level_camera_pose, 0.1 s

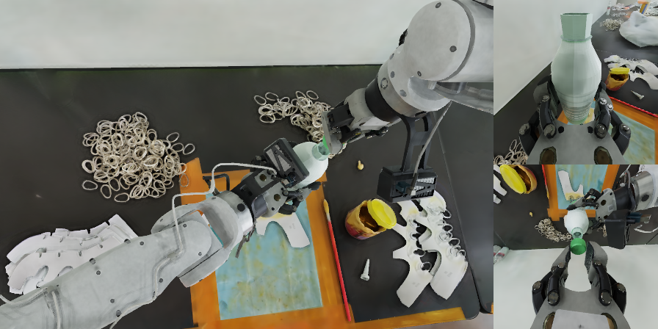R 220 567 258, -18 98 -1, -96 -17 -21, 28. L 203 705 259, 77 22 60, 60 9 -80, 65. Camera 885, 14 93 34, 99 -15 0
R555642315482598499404483479028 L551676315577522560560509420065

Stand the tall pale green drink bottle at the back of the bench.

R554646315482598499404482479013 L551676315577521560560509420040
